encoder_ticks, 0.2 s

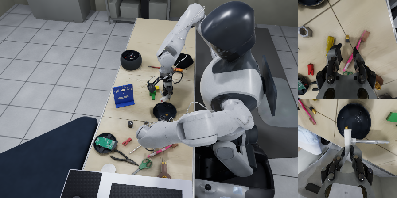R joints 48 -61 -37 -113 68 31 50, 294 -44 130, -16 28 -95, 35 -88 -32, 17. L joints -52 -52 79 -108 56 -38 29, 305 220 48, -24 -44 -87, -89 47 0, 32. Camera 291 835 1122, 9 -64 -76, -99 -15 1
2594,1350,1624,762,2820,2396,2612,17,1451,1454,2946,821,2690,1610,2380,32

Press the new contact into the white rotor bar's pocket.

2594,1350,1624,762,2820,2396,2612,0,1451,1451,2946,822,2687,1613,2380,32
